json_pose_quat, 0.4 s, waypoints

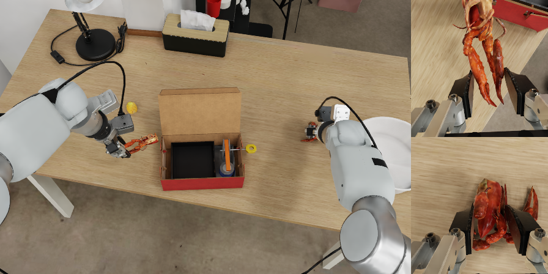R 808 -301 17, 53 5 -85, 9 -100 0, 35. L 595 247 130, 13 -20 -97, -84 -55 0, 32. Camera 170 -43 1049, 48 7 -88, 15 -99 0
{"right": {"position": [0.808, -0.301, 0.017], "rotation": [0.011, -0.960, -0.046, -0.276], "gripper": 0.035}, "left": {"position": [0.595, 0.247, 0.130], "rotation": [0.057, 0.874, -0.471, 0.108], "gripper": 0.032}}

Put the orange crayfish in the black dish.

{"right": {"rotation": [0.012, -0.960, -0.045, -0.276], "gripper": 0.000}, "left": {"position": [0.590, 0.109, 0.108], "rotation": [0.079, 0.749, -0.651, 0.091], "gripper": 0.000}}
